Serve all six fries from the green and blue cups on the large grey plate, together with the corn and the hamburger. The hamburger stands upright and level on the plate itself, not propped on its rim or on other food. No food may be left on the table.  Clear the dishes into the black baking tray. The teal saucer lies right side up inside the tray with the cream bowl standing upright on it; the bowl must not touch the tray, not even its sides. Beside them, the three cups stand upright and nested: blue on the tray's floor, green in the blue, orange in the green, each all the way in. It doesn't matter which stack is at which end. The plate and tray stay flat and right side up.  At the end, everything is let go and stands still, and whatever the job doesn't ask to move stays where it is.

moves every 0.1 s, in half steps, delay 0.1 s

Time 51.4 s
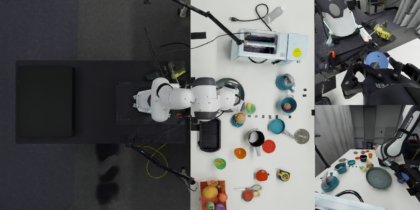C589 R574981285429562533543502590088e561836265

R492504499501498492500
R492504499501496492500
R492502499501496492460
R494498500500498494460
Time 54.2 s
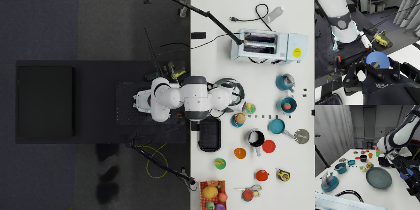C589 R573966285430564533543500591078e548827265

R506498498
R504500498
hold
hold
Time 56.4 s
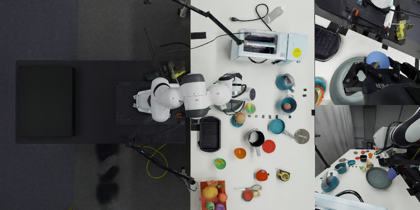C589 R601970281455589508464474590078e546826268

R554514508519448465490
R550514508519448465490
R548514505519448463490
R546514505519448463490
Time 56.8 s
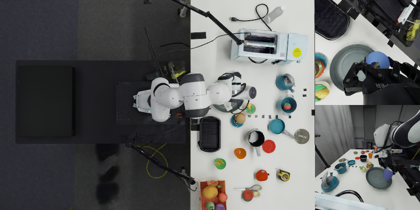C589 R610972282467594507441474576078e546826268

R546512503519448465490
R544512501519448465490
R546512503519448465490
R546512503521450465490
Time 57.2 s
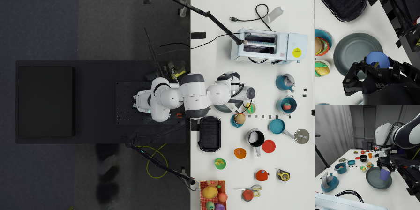C589 R618973281481598508420480557077e546826267

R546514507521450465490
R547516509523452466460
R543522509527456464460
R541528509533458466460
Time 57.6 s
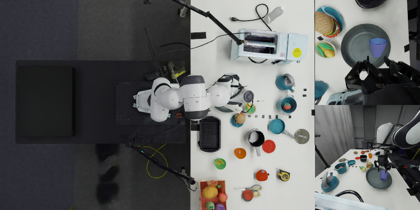C589 R626973281494599515407489535054e547826265

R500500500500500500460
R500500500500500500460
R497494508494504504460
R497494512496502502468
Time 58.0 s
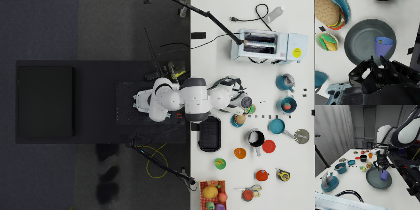C589 R628974280497598519405491530023e548827264

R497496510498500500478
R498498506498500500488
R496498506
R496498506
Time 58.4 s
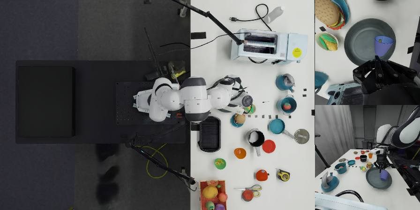C589 R628973280497598519405491530001e547827264

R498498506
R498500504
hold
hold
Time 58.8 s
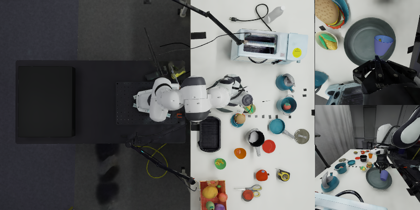C589 R628973281497598518405491530001e547827265

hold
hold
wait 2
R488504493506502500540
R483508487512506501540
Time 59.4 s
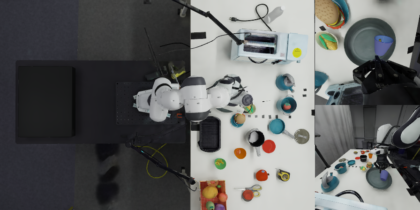C589 R628973281496598518405491530004e547827264

R470516476524510502540
R462520467534512502540
R460522465536512501540
R466520469534510500540
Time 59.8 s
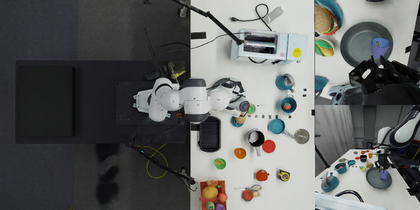C589 R622976276495596529408485535039e547827262

R473518480530508498540
R486514495522506498540
R492514501520504497532
R496514504518504497523
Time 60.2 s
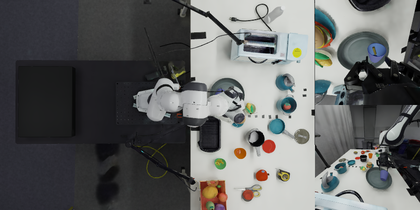C589 R618977272496592539409480537075e547827258

R496514502518504497514
R496516498518504497505
R496516498518504495500
R496516498518504495500
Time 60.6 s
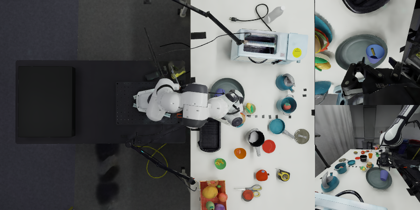C589 R616978271496590544410477538088e547827256

R500514500516504495500
R504510504512502495500
R510508507510502495500
R511506511508500495500
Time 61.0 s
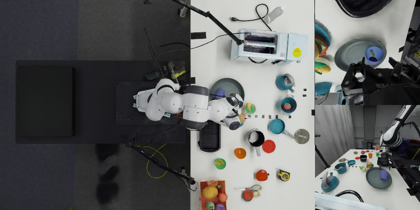C589 R614979269496588548411475539088e548828254

R511506511508500495500
R511506509508500495500
R510506505506500496500
R510506501
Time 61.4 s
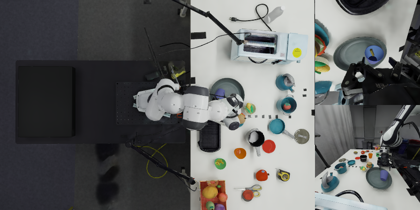C589 R614979271498587550411476538088e548828254

R510504501
R510500501
R508500503
R504498500
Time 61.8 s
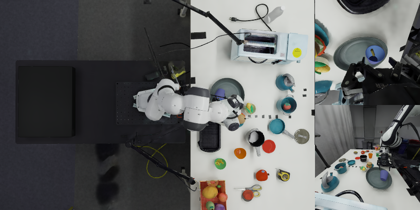C589 R616980271498586551411476538088e549829253

hold
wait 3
R494516502
R490532503
R488550503500502500500
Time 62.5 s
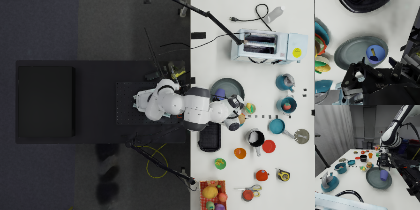C589 R616981271498586551411475537088e550830252

R486562503
R490558501
R492548499
R500530498
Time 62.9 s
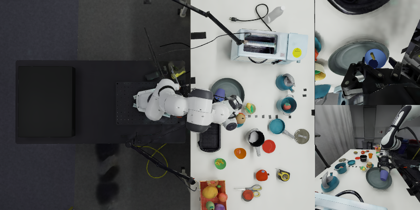C589 R613988272497585552411474538088e554832250

R504516496
R508508495
R506504494494502498500
R506504494494502498500
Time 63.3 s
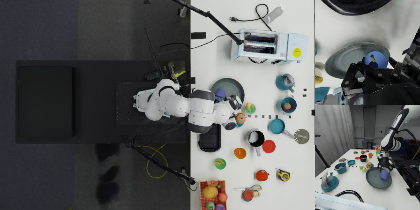C589 R613989272498585552411474538088e555834250

R504504494
R502504496496502498460
R498504498498500500460
R496504500498500500460
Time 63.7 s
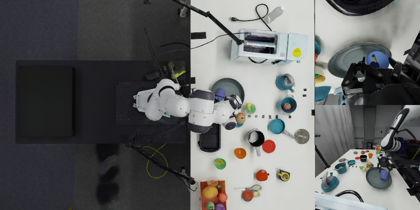C589 R614990272499586551411476539078e555834250

R494502500500500500460
R494502500500500500460
R494502500500500500460
R494502500
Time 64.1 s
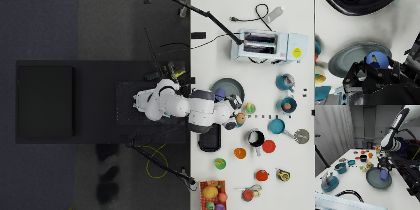C589 R614990272499586551411476539078e555834250

R494502500
R494502500
R494502500
R506468506
R519434513
R519434513
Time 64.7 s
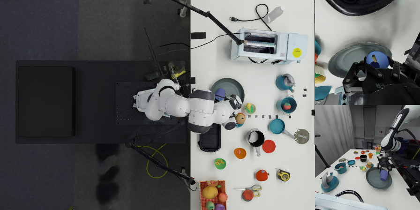C589 R615989272500586551411477539078e555833250

R515438511
R506452506
R498466506
R496476504
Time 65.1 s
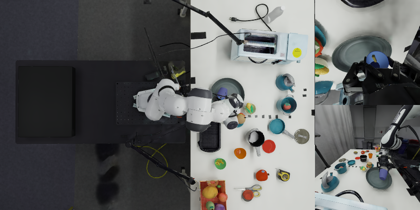C589 R617983273500586551411477539078e552831252

R496486502
R496496498
R498502496
R500504496
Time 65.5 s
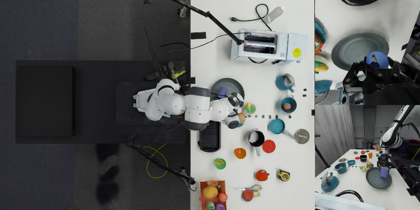C589 R616981274499586551411476539078e550829253

R502504498
R502504500
R504504500
R504504500
R504504500
R504504500
R504504500
R518504505508500497490
R533506512517498493490
R549506518527498490490
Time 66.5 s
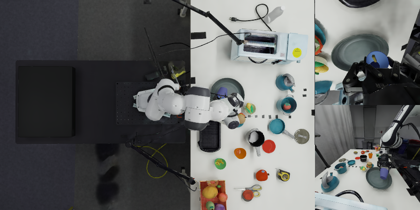C589 R616981274499586551411476538078e551830252

R559506516535500486490
R561508512537502485490
R554508508531502486490
R549506510531502484490
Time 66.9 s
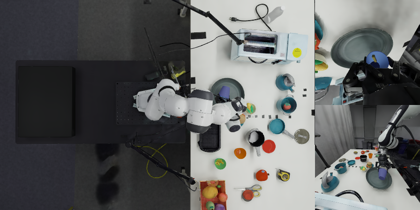C589 R621982275501578562410474534078e554833248

R547502515533502484490
R545498517535502482490
R543498513531504484490
R540496507537504481490
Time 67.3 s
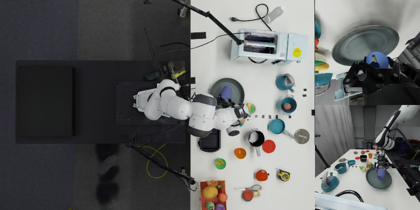C589 R624982276503570571409473530078e558838242

R538494505546504477490
R532492500554504476490
R530492494558506474490
R530494494544508477490
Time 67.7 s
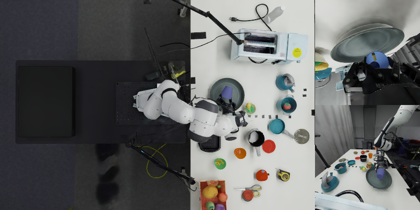C589 R625981276506554584407473524078e560843235

R532496498529508482490
R534494504517506485490
R533488510511506489490
R531484512509504489490
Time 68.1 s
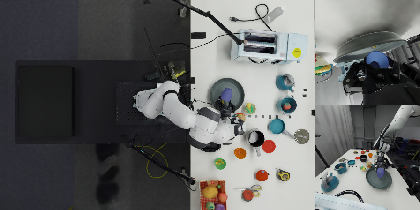C589 R625983275509545589406474522078e561849228

R529486508507506490490
R522490504507506492490
R512496499504504494490
R504500496
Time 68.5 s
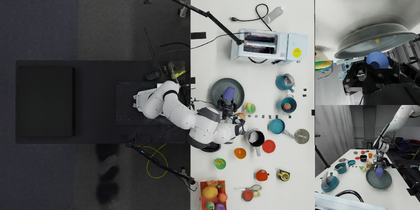C589 R629981276512542590406477524078e561849228

hold
hold
hold
hold
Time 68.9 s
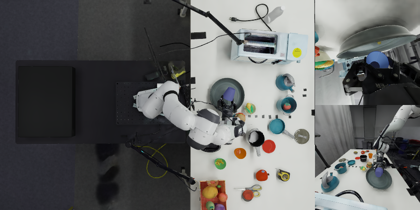C589 R629981276513541590405478524078e561850227

hold
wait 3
R498470498484500505490
R498440498469498510490
R496410498453498515490
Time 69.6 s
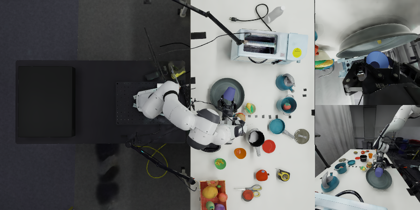C589 R630979276513542590406478524078e559847230

R486388499441496518490
R472386496432494519490
R461392487430494521490
R454408475430498519490
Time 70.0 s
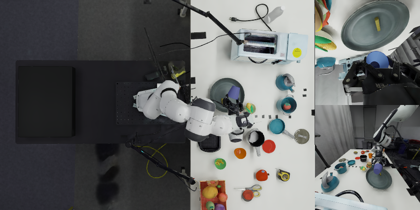C589 R633964277507563577406478527078e551833243

R452424464430500519490
R451442454433500517490
R452454446433500517490
R454466441435502515490
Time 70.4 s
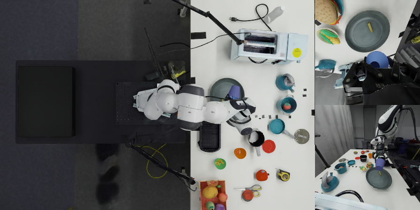C589 R629953273498583555407478531078e539823256

R455474435435502515490
R455486431435502513490
R455492427435502511490
R455504423435502511490
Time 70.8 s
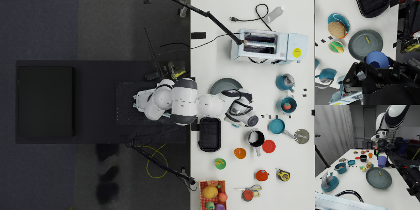C589 R623950265489595528409479535078e533820261

R456510419437502510490
R454518416437500510490
R454524414439500508490
R454528414439500508490
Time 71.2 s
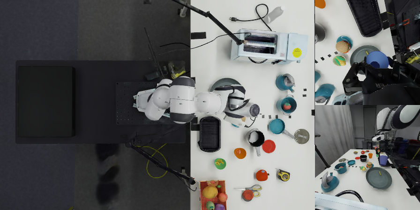C589 R616953253481598499410483539078e531820263

R456530417439498508490
R458532419441498510490
R458536421441498510490
R460538421441498512490
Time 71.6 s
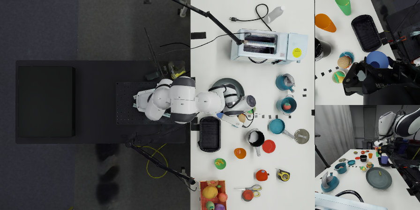C589 R609957240475592471410489542078e533821262

R460540421441498512490
R463546423443498510490
R465552423445498510490
R480540446462498505490
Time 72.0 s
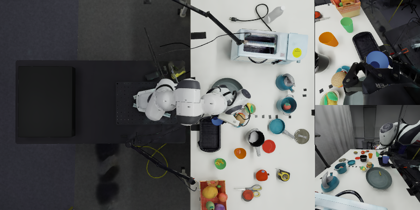C589 R602963229469579447410494543078e540823260

R489546455468498504490
R497544462472498500490
R501544462474498500490
R506534472480498499490
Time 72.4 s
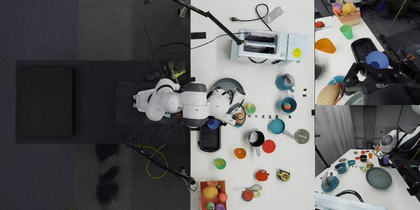C589 R598969224467570437410496543078e548827257

R511534481484498499490
R515530485488498497490
R517528487490498495490
R515526487490498495490
